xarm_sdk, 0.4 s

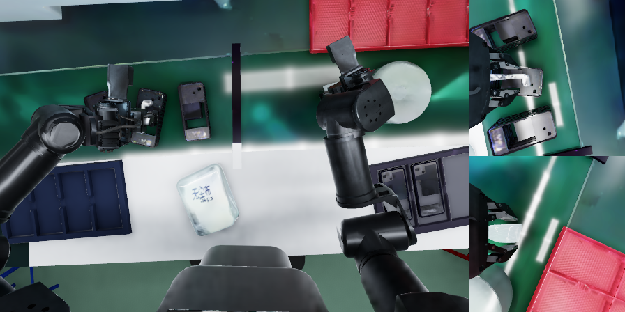R 387 -246 9, 16 7 -98, 43 -90 0, 56. L 319 283 52, 17 -3 -98, -13 -99 1, 48. Camera 276 -8 861, -9 5 -99, 0 -100 -5
right.set_servo_cartesian([386.6, -246.3, 8.6, 180.0, -10.0, 25.4])
right.set_gripper_position(446)
left.set_servo_cartesian([318.8, 283.0, 51.9, 179.7, -9.9, -7.2])
left.set_gripper_position(387)

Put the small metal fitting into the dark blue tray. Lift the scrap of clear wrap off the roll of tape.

right.set_servo_cartesian([386.9, -245.0, 6.5, 180.1, -10.1, 25.3])
right.set_gripper_position(440)
left.set_servo_cartesian([318.8, 283.2, 51.7, 179.6, -10.0, -7.2])
left.set_gripper_position(384)
